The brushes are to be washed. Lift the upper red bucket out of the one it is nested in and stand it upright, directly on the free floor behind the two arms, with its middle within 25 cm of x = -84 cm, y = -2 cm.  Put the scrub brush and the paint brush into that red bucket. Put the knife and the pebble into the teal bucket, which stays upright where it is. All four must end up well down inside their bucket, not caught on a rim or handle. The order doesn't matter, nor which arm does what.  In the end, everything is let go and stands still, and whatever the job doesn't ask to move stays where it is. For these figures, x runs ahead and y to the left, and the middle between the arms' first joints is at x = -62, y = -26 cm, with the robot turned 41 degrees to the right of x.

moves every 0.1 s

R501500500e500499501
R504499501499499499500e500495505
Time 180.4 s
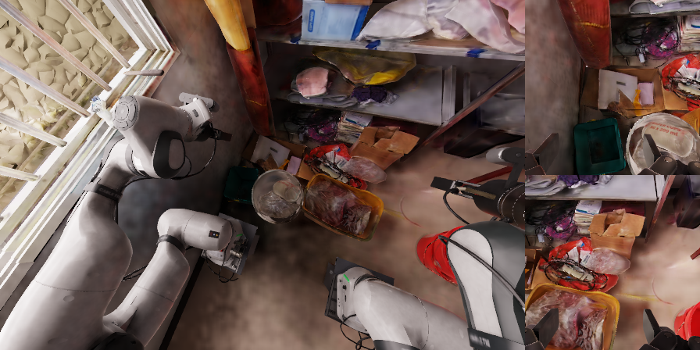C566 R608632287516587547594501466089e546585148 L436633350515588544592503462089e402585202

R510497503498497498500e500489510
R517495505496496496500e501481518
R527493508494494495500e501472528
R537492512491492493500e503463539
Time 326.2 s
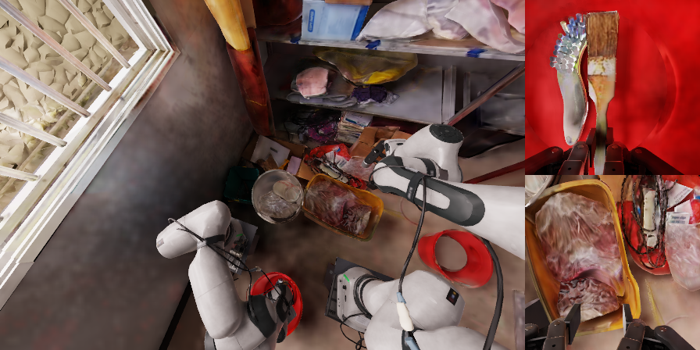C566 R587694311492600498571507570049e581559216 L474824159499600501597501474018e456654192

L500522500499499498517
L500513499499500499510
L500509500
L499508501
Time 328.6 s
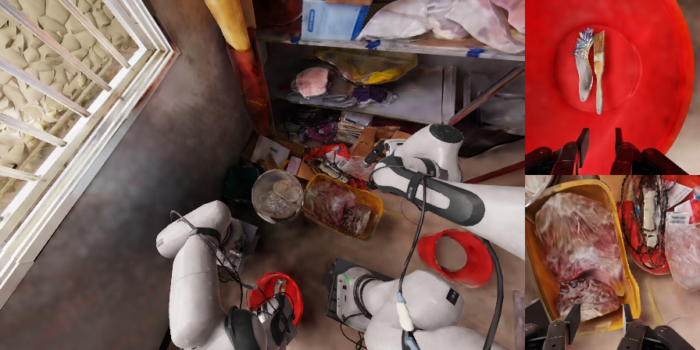C566 R587694311492600498571507570049e581559216 L475780154502600497597498475032e454613194

L492416518504500502500
L492412519504500502500
L492432519504500502500
L491433521504500501500
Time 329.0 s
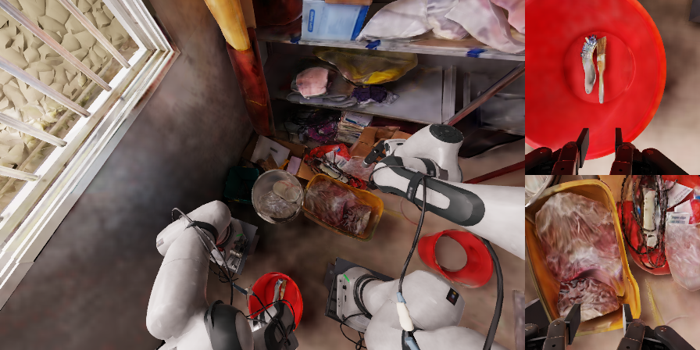C566 R587694311492600498571507570049e581559216 L476760154501600497597498475032e450596201

L491432521504500501500
L491447520503500501500
L492462518503500501500
L492477518503500501500
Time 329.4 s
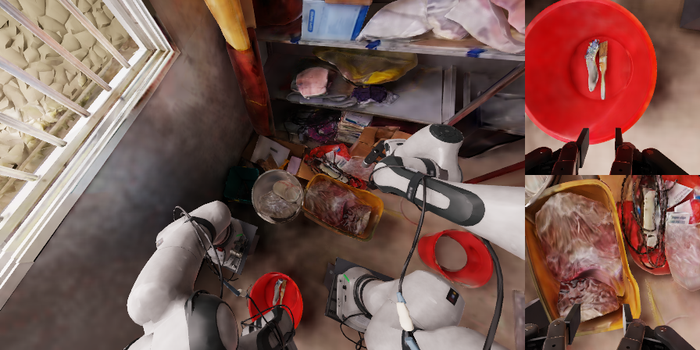C566 R587694311492600498571507570049e581559216 L475748154502600498597498475032e446586207

L493488518503500502500
L493493517503501502500
L494494515
L496493512
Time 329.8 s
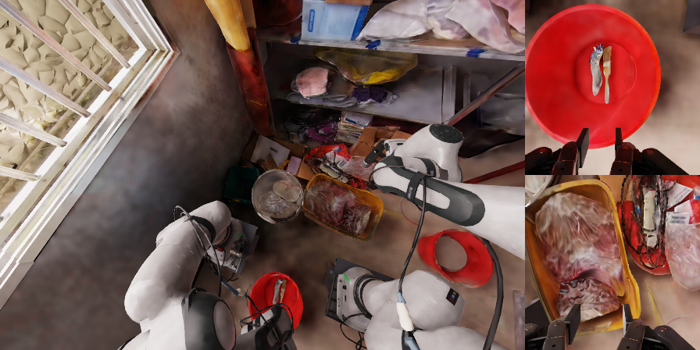C566 R587694311492600498571507570049e581559216 L474747157500600500597500475032e445584208

L498492507
L500494504
L501496501
hold
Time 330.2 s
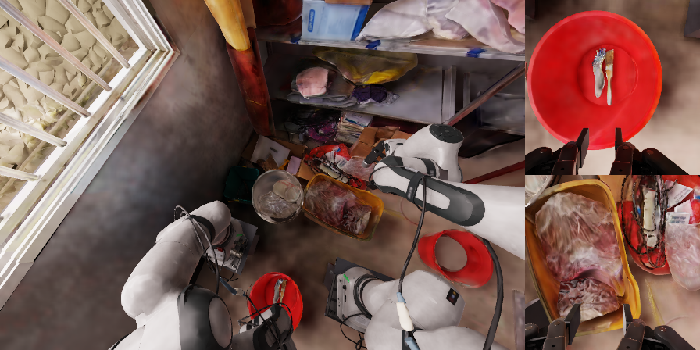C566 R587694311492600498571507570049e581559216 L473745159500600501597500475032e445582210

L502502500
L501503499
L500503499
L499503498
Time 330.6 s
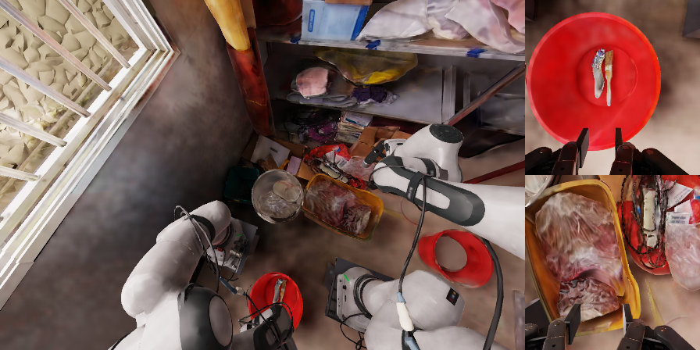C566 R587694311492600498571507570049e581559216 L474745159500600501597500474032e445582210

L499503498
L499503498
L499503498
L499503498
L500503498
L501502498
L502501498
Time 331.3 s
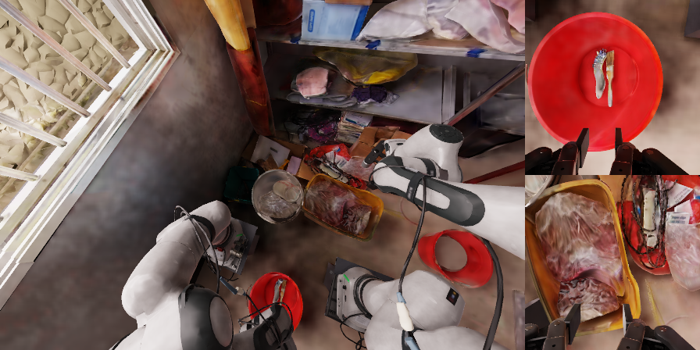C566 R587694311492600498571507570049e581559216 L473745159500600501597501474032e445582210

L502501497
L502500497
L501500497
L501501497
hold
